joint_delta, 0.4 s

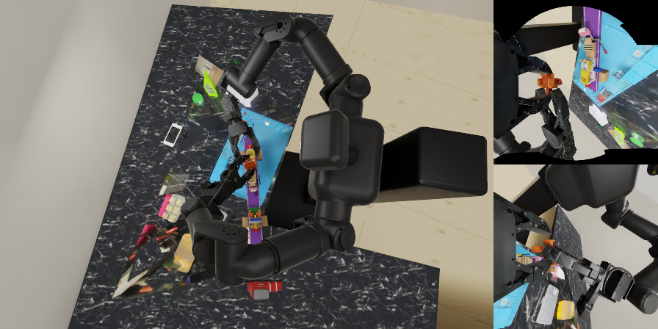R joints 81 -133 -46 -104 -79 -18 60, 284 0 270, -53 81 -25, 84 46 -30, 67. L joints 52 159 16 -103 -149 57 6, 276 13 263, -40 -72 -57, 56 -68 47, 53. Camera 245 211 1259, 4 -19 -98, -98 -21 0

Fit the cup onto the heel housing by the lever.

R503493500495502500488501 L500500500500500500500493
